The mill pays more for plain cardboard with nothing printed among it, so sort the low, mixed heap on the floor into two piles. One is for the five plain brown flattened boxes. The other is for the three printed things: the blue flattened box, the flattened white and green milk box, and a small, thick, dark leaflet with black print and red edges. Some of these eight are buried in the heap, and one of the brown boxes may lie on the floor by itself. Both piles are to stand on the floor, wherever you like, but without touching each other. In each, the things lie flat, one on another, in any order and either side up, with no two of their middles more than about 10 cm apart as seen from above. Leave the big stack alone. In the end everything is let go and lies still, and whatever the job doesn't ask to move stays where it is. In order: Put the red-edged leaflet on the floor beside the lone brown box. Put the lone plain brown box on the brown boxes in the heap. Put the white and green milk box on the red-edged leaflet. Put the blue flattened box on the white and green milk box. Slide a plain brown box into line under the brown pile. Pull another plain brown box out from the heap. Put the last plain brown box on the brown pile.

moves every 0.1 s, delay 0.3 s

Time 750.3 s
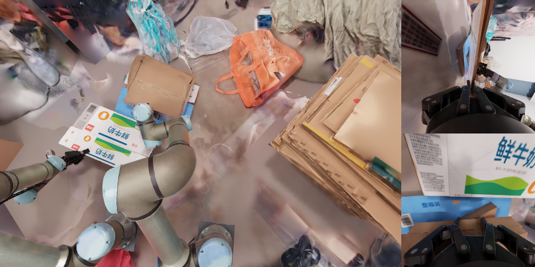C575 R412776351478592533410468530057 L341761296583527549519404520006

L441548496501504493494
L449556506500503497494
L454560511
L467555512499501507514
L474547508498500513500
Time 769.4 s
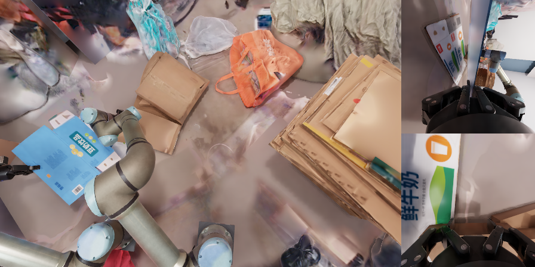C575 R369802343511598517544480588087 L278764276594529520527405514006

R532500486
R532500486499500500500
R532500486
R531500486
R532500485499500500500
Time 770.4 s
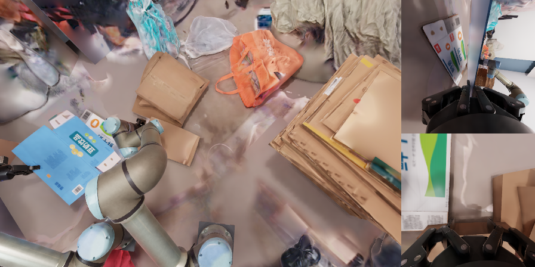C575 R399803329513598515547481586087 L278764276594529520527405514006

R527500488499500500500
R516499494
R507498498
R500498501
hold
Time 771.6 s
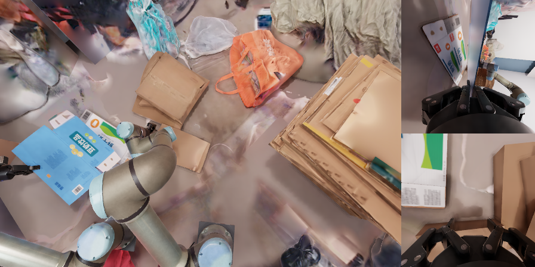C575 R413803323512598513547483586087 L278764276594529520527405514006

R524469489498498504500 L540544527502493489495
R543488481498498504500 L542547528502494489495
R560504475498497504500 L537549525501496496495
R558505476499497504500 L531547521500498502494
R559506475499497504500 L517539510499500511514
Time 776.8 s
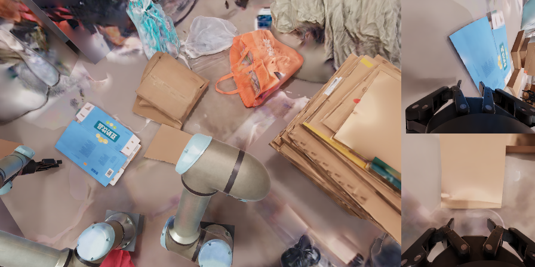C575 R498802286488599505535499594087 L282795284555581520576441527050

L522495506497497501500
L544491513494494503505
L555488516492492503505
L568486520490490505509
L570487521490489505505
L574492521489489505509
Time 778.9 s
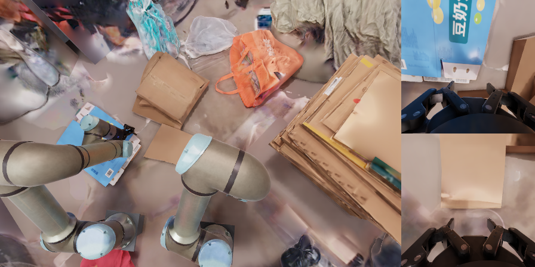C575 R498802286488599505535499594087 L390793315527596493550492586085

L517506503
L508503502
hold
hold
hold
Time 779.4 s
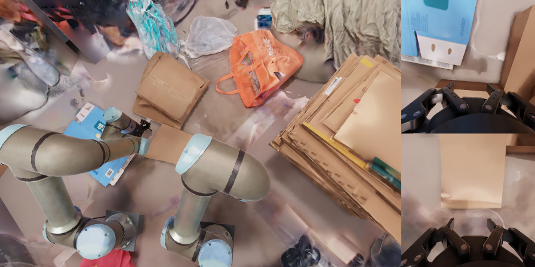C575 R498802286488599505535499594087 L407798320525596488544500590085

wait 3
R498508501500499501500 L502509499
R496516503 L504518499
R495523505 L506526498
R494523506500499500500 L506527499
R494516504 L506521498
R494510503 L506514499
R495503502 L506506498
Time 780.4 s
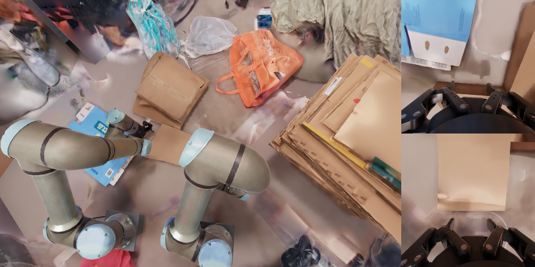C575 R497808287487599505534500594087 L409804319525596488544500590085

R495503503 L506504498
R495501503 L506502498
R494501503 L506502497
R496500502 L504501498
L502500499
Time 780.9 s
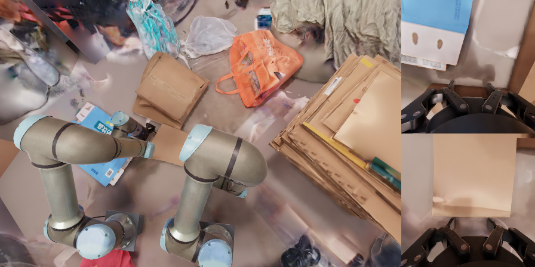C575 R494811289487599505534500594087 L411809318525596488544500590085

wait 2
R500500500
R499500500 L501500499
R498500500 L502500499
R497500501 L503500499
R498499501 L502499499
R499498500 L500498499
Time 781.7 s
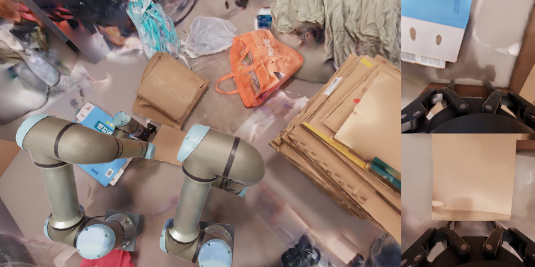C575 R493812289487599505534500594087 L413810318525596488544500590085

R498493499 L500492498
R498487497 L499487497
R498482497 L499482497
R497481496 L498482496
R498488498 L499487498
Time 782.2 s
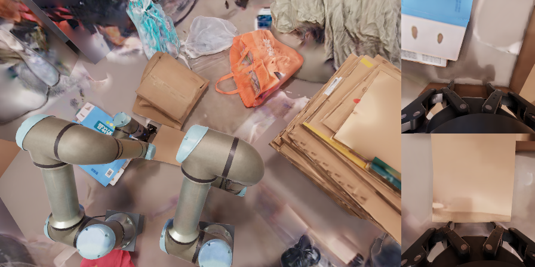C575 R492811289487599504534500594087 L413809317525596488544500590086

R499494499 L500494499
hold
hold
R498493501 L501492500
R498487501 L502486501501501500500
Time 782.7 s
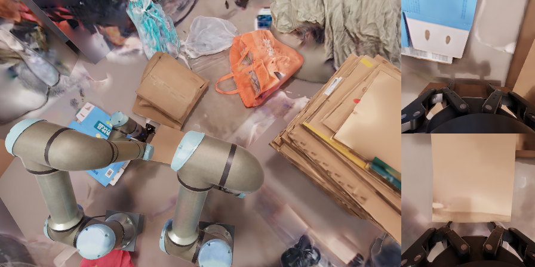C575 R492805288487599505534500594087 L413803316525596488544500590086

R497470502 L502468502
R498458501502500501500 L502456503501502501500
R497444502 L502440504
R497440502502501502500 L502435505502502501500
R496438509502501502500 L501432512503501501500
R495440513503502502500 L501433518503502501500
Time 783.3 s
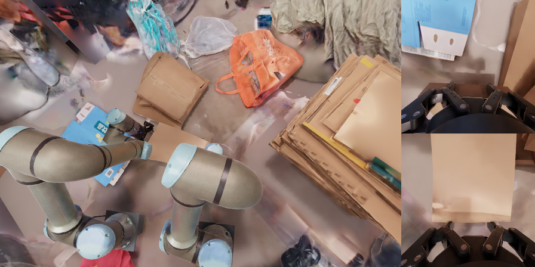C575 R491795288487599505534500594087 L413792316524596488545500589086

R493451529504502502500 L499442534503502502500
R491459540504503503500 L498448546503503502500
R488474553504503503500 L496463559504503502500
R488480557504503503500 L496470562504503502500
R487490560503502503500 L494481564503502502500
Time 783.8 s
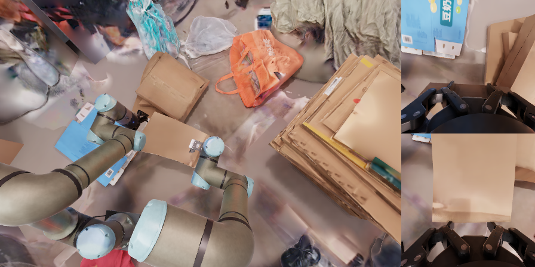C575 R490771292485599509536497593087 L413766322521597490547498588086

R488493561503502503500 L495485565502502502500
R487497562502501502500 L494492565502502501500
R488499563502501502500 L495495565
R487502563502501502500 L494498564502502501500
R487503563502501502500 L495499565
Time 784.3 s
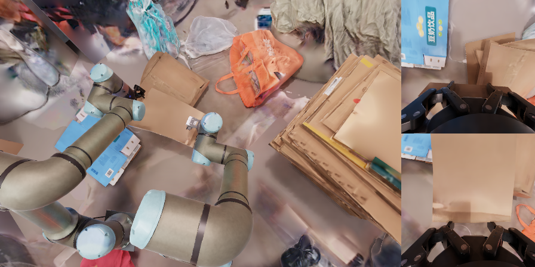C575 R486763320482597515541494591087 L410752353517598495551495586086

R487503563 L494501564
R488502564502500502500 L495501564501501501500
R488506558 L495503558
R488509552502501502500 L496506553
R490516540 L497516540
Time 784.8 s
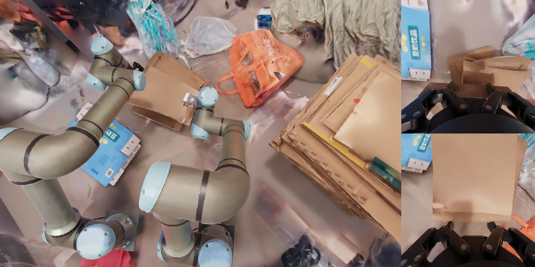C575 R482764349480597517542492590087 L407751383516599497553494585086

R492521532 L499522531
R494521518 L500524515
R495517510 L501520508
R496508502 L502512501
R496503502 L502506500
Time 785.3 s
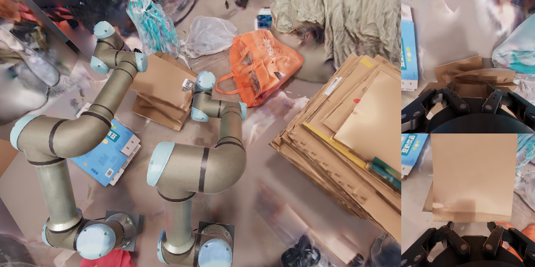C575 R479771368479596519544492590087 L404756403515599498554493584086

R496498502 L502501500
R496498502 L502501499
R496499501 L502501499
R497499501 L503501499
R497499501 L503500499
R496499501 L503500499
R498501500 L501502500
R499504500 L499504501
R507504496 L492501504
R514502492 L485497507
R518488487 L481481504
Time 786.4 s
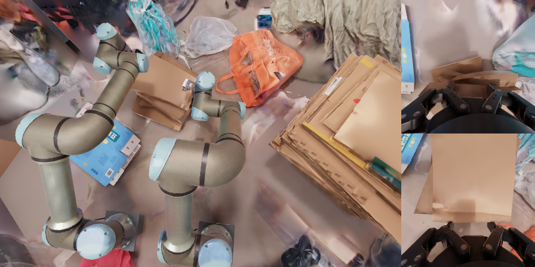C575 R479774369479596519544492590087 L404760404514599498554494584086

R515473487 L483470499
R512456483 L485454493
R512449480 L485444493
R509453482 L487449493
R507464486 L490460495
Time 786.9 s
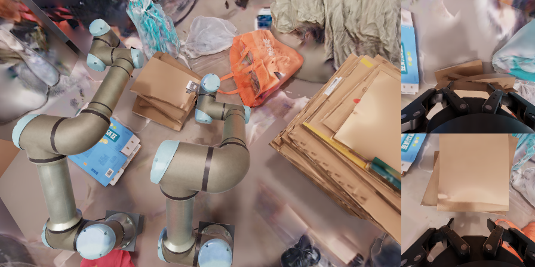C575 R484770365479596519543492590087 L399754405515599497554494584086

R503482494 L495480497
R502491497 L497490499
L499497500
L499498501
L499498501
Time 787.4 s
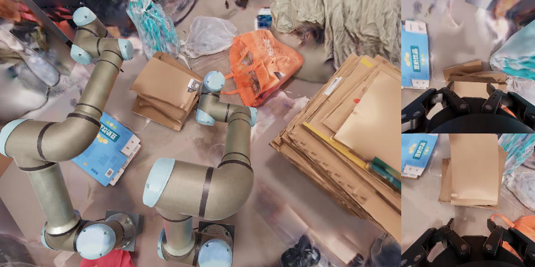C575 R487755359479596519543492590087 L394738402515599498554494584086

L499498501
hold
hold
hold
hold
hold
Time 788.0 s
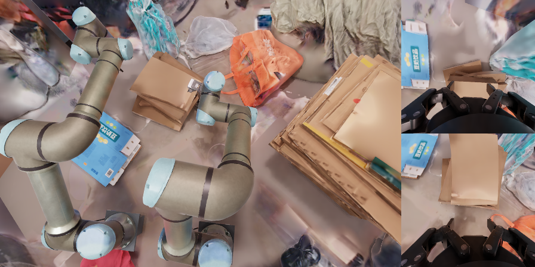C575 R487754359479596519543492590087 L394738403515599498554494584086

hold
hold
hold
hold
hold
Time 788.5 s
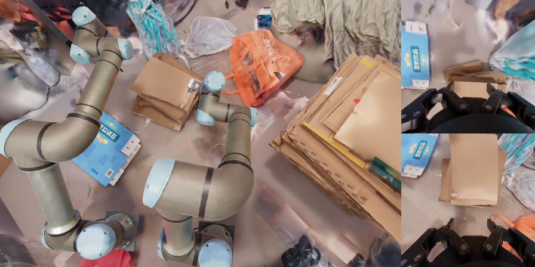C575 R487754359479596519543492590087 L394737403515599498554494584085

hold
hold
hold
hold
hold
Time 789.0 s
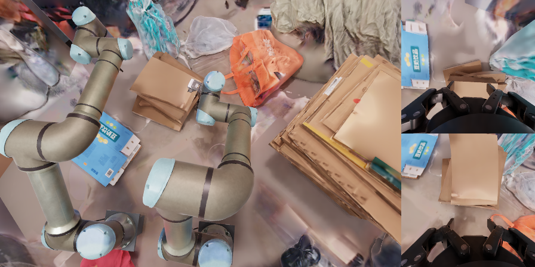C575 R487754359479596519543492590087 L394737403515599498554494584085

done
